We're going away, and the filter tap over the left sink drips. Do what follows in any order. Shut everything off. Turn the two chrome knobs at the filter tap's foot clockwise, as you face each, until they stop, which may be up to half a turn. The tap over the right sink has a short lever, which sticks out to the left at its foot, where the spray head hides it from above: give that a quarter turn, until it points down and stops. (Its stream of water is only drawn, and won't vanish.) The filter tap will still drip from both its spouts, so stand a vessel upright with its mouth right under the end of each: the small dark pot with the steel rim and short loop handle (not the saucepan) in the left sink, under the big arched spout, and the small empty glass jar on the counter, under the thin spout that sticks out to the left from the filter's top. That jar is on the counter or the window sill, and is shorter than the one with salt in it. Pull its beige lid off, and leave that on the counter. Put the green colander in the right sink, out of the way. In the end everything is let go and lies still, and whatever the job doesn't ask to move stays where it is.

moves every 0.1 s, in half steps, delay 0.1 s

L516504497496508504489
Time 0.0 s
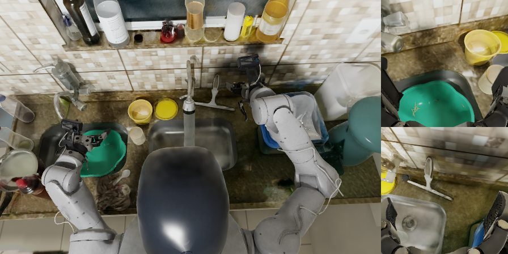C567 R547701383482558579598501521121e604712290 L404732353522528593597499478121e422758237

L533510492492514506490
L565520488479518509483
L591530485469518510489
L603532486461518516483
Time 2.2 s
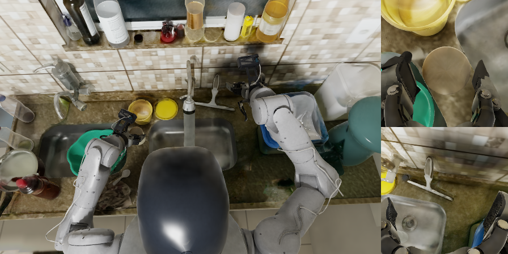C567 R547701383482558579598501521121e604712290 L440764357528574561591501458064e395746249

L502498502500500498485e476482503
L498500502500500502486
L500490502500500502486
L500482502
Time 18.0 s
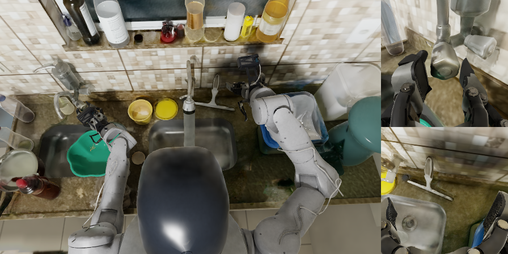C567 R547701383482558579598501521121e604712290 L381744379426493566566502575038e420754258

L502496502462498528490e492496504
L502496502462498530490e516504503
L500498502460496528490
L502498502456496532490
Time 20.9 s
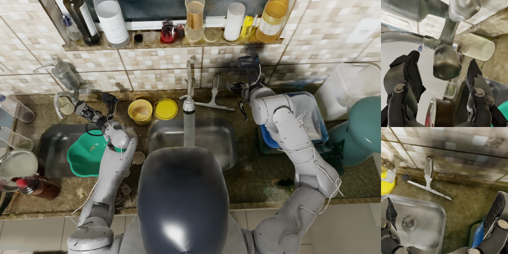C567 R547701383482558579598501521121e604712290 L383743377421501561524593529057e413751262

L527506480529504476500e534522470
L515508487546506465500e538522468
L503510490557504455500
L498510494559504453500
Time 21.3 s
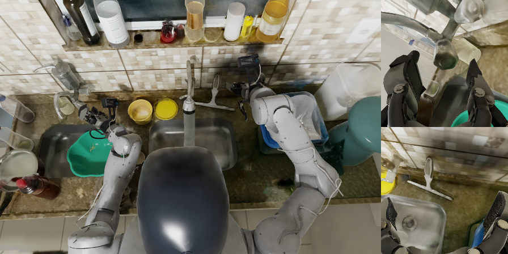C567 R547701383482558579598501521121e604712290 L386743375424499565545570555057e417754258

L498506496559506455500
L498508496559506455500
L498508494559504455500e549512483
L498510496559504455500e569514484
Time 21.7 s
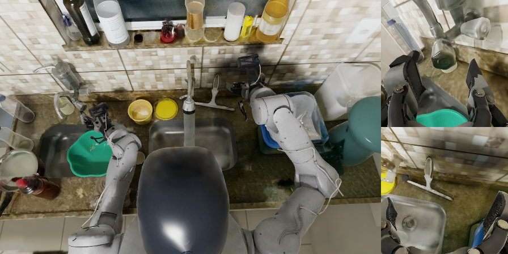C567 R547701383482558579598501521121e604712290 L387742376426493567565522573057e423755255

L496516494559504453500
L486512499548502461500
L482510507538502468500e569496512
L475504515521500483500e549494521
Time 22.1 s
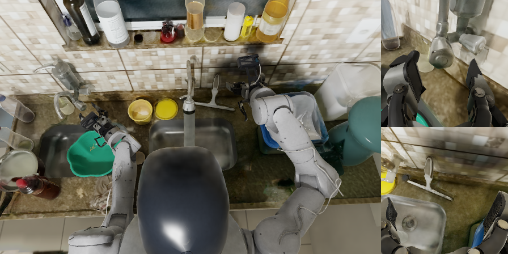C567 R547701383482558579598501521121e604712290 L386743376427489567568481571057e433756254

L471504516504498492500
L477500515500498498487
L485496509500500500487
L494500504500500500475
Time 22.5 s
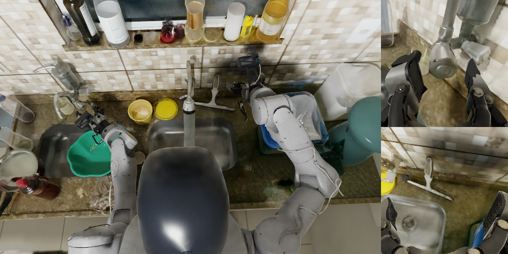C567 R547701383482558579598501521121e604712290 L381743379426490566566473570046e438755258

L496500502500500500482e512498505
L500500502500500500489e514498503
L500500502500500498490
L500500502500500500490
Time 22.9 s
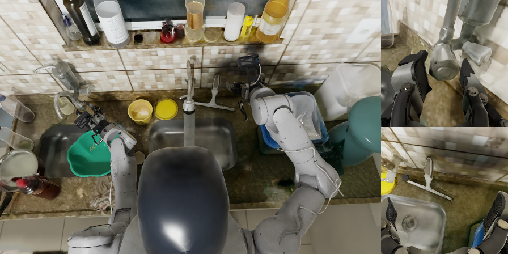C567 R547701383482558579598501521121e604712290 L381743379426489566566473570038e438755258

L500500502500500500490
L500500502494500504490
L500500502488500507490
L500500502473498518490
L502500502462498528490
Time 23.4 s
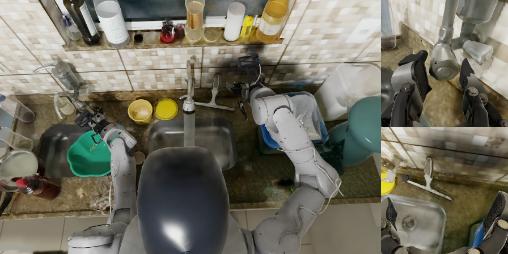C567 R547701383482558579598501521121e604712290 L381743379425491566566482572038e437755258

L502500502456498534490e482500499
L502500502452496535490e492500502
L500500502450496535490
L502498502450496537490
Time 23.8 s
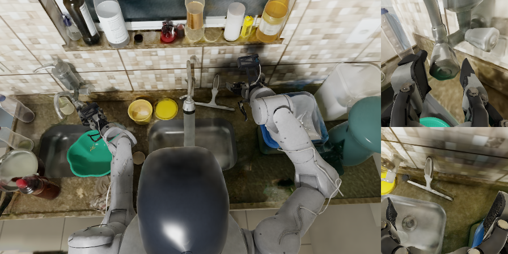C567 R547701383482558579598501521121e604712290 L381744379425495566564522574039e432755258

L502496502450496539490
L504494502448496539490
L504494504448498539490
L506494504450498539492
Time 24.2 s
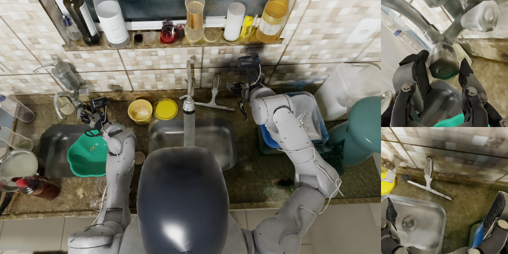C567 R547701383482558579598501521121e604712290 L380744379423500564549564559035e427755259

L506494504452498537494
L504496504456498534492
L504498504469498524491
L504498502481498515490
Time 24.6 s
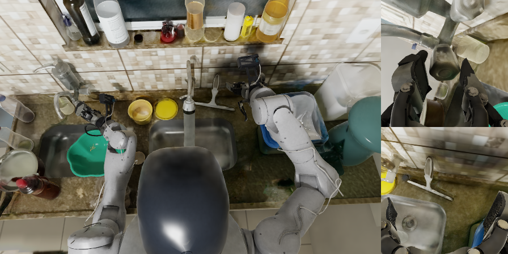C567 R547701383482558579598501521121e604712290 L380744379421502562528590532039e423753261

L504500502492500508489
hold
hold
hold
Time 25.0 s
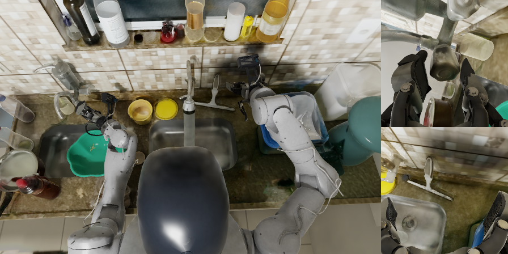C567 R547701383482558579598501521121e604712290 L380744379421502561525592529039e422753262

hold
L502500502498502502519
L504500500498502502519
L517500487500500500515
L530500474
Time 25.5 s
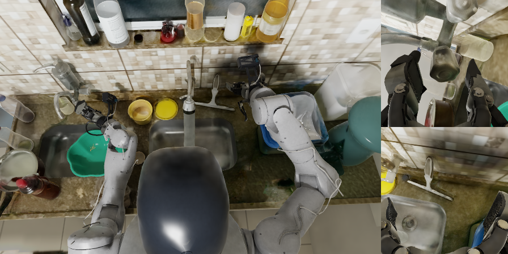C567 R547701383482558579598501521121e604712290 L382743378421501562524593529057e422754260

L558504463497508488500e500512462
L577504456493518478500e503516448
L563496488475508483500
L541498520455494487500
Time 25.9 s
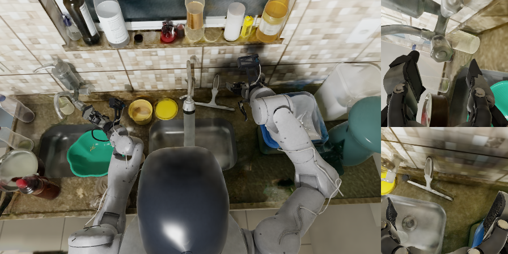C567 R547701383482558579598501521121e604712290 L393745372426516565535592517057e424754259

L525484550475486521500
L513480555499484550500
L497506560519502547500
L482506567538522530500
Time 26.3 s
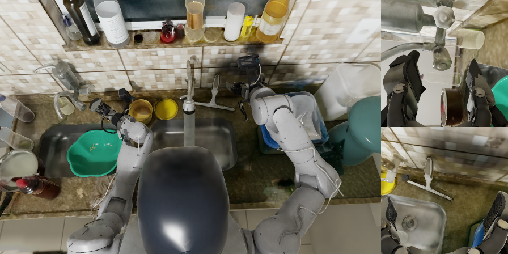C567 R547701383482558579598501521121e604712290 L397742383420501560513598517057e426750270

L448506567529522510500
L430504572516518495500e452470535
L435488556510508495500e462468538
L452488537
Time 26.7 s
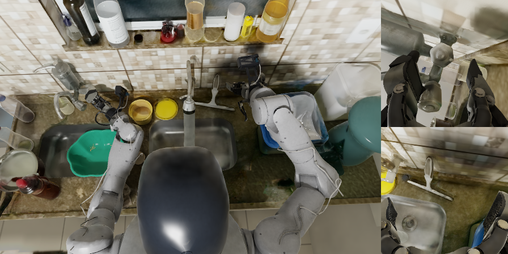C567 R547701383482558579598501521121e604712290 L386743396428489568515594531057e419747274

L483494519500500500469
L492496506500498500469
L496498502500500500480
L498500500498500500494
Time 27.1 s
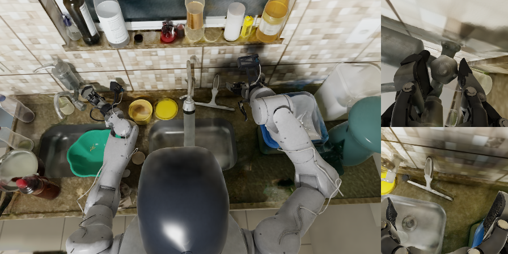C567 R547701383482558579598501521121e604712290 L384742399428488568514594531034e417744277

L498500500498500500493
L498500500500500498493
hold
hold
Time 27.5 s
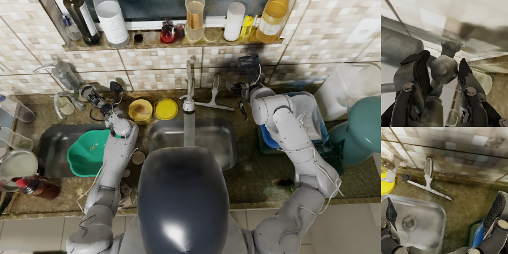C567 R547701383482558579598501521121e604712290 L384742399428489569514594531034e417744277

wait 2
L498500500494500502490
L498500500486500501490
L498502500472500504504
L498502500459502508500
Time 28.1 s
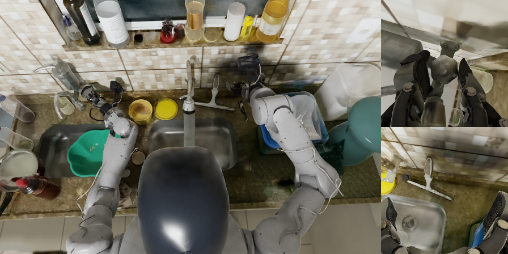C567 R547701383482558579598501521121e604712290 L384742399428495569513597520034e416744277

L498502500451504509490
L498502500447504509504
L498502500443504509500
L500502500441504509500
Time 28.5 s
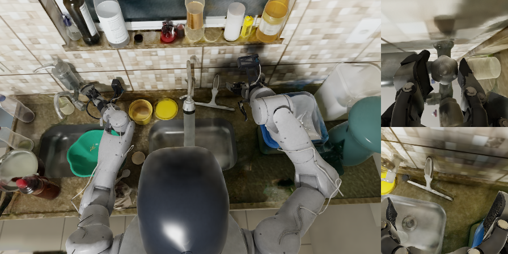C567 R547701383482558579598501521121e604712290 L384743399430517569506598481033e413741279

L500500500443504509500
L500500500445506509500
L500500500457504508500
L500498500470502504500
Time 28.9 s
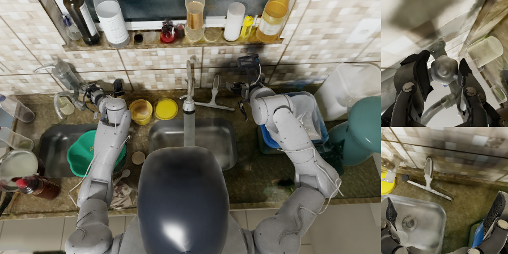C567 R547701383482558579598501521121e604712290 L384744398430538561499584446033e412736284

L500498500478502503500e487476519
L500498500482502503500e483476517
L500498500482504505500
L500498500482502503500
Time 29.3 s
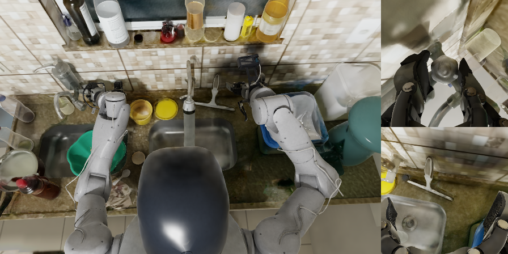C567 R547701383482558579598501521121e604712290 L384744398431546556496575434033e410731288

L500498500482502505500
L498498500482504505500
L498498500480504505500
L498498500478504507500
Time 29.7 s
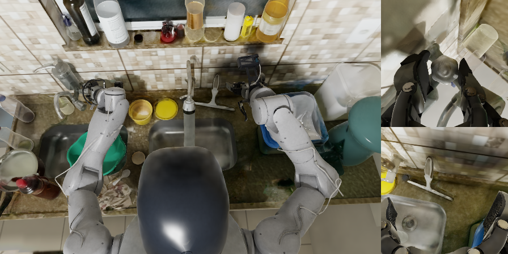C567 R547701383482558579598501521121e604712290 L384744398431551551495567426033e404723292

L498498500476504507500
L498498500476504507500
L498496500476504507500
L500496500476504507500
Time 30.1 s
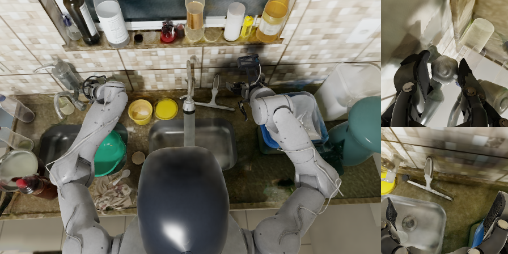C567 R547701383482558579598501521121e604712290 L384744398431558543491552415033e401707297

L500496502480504505500
L498496502482504505500
L500496502488504505500
L500496502492502504500
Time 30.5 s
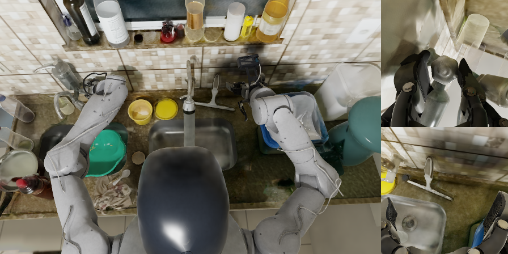C567 R547701383482558579598501521121e604712290 L384745397431562536488540409033e402696301

hold
hold
hold
hold
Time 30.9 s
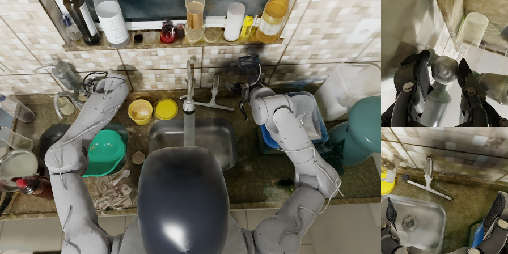C567 R547701383482558579598501521121e604712290 L384745397430563535488538408033e403693302

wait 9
L500496500500500500525
L502496500500500500525
L512486495500502502518
L523480489e496470500
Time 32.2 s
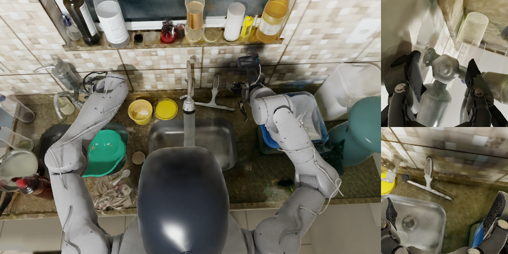C567 R547701383482558579598501521121e604712290 L384744397430562535487538408057e402692301

L527478488524498497500e471468486
L517474487546492497500
L507496484567492492500
L505510488581490489500
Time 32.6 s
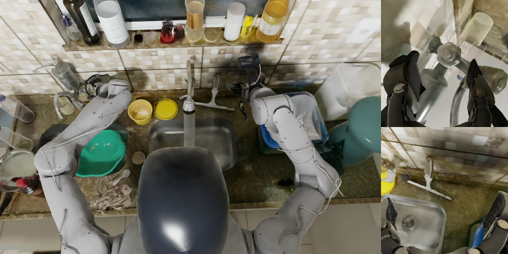C567 R547701383482558579598501521121e604712290 L388739396430553547492561421057e397690299

L501524484583492487500
L503524486583492487500
L499526486583492485500
L501528488583494485500
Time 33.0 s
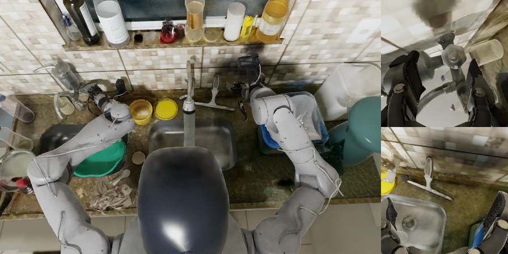C567 R547701383482558579598501521121e604712290 L388739395430517569507598483057e391700293

L503528490583494487500
L502530494583496487500
L496526504569498488500e556594497
L484524507553496489500e563600486
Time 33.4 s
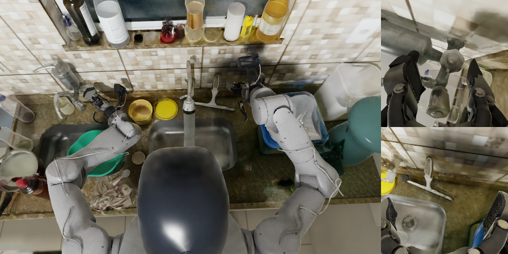C567 R547701383482558579598501521121e604712290 L389741395429481568516589542057e397714292

L475512513526496494500
L467514510504494496500
L477500511500498498486
L489498509500500498486e509522490
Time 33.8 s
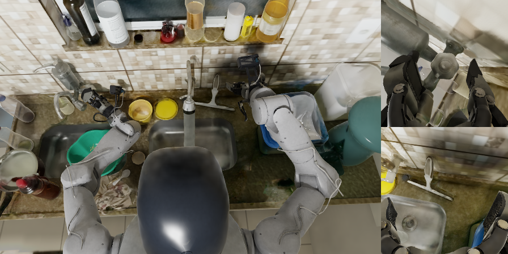C567 R547701383482558579598501521121e604712290 L384742398427475564517583552053e403723291

L496498506500500498474e509528486
L492512496498496496481
L494508496498498498488
L494504496500498500491
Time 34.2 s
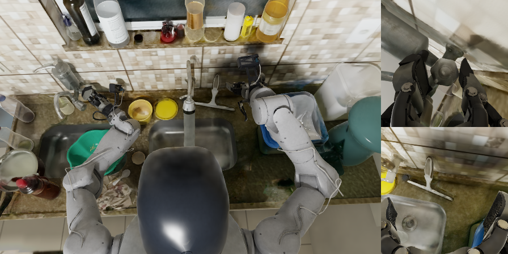C567 R547701383482558579598501521121e604712290 L384741399427475564518583552037e404726290

L494504496500498500491
L494504496500498500491
L494504496
L494504498
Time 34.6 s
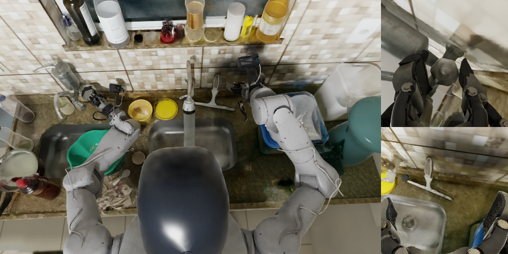C567 R547701383482558579598501521121e604712290 L384741399428475564518583553036e405726290

L494504498
L494504496
L494504496
L494504498
L494504498
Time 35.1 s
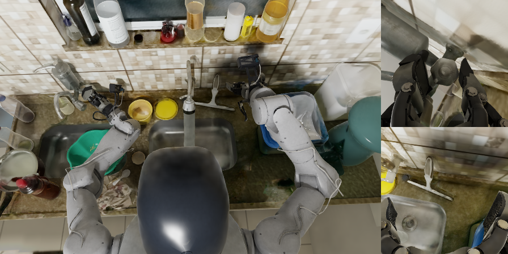C567 R547701383482558579598501521121e604712290 L384741399427475564518583553036e404726290

L494504498
L494504498
L496504498492498500490
L496504498484498501490
L496504498466500504490
L496506498452502507490e457496474
L496504498441502509490e457494474
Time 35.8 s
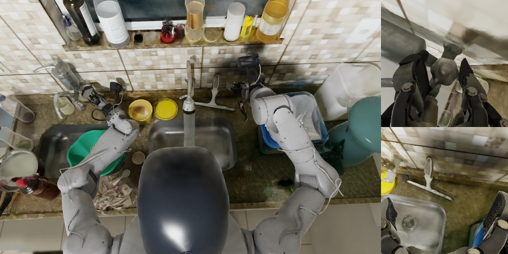C567 R547701383482558579598501521121e604712290 L384742399428488568514594532036e399723288

L494504498437502508490
L494504498435504510490
L496502498435504510490
L496502500435506510490
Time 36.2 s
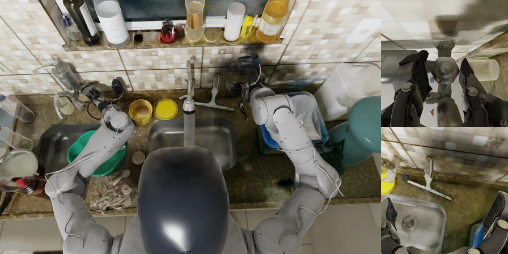C567 R547701383482558579598501521121e604712290 L384743398429515569506599485037e393719286

L498502500435506510490
L498502500435506508490e511478521
L498502502433508508490e520480527
L500504502436508506493
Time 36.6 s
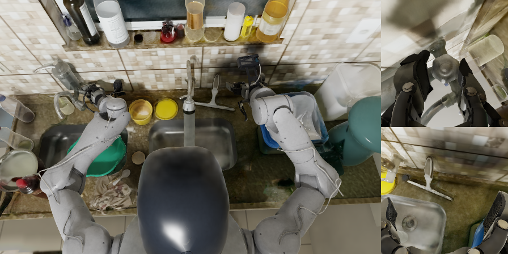C567 R547701383482558579598501521121e604712290 L384744398430541559497580440033e394713291

L502502500437508508494
L502500500452506507493
L502500502464504504492
L502500502472504502491e516440527
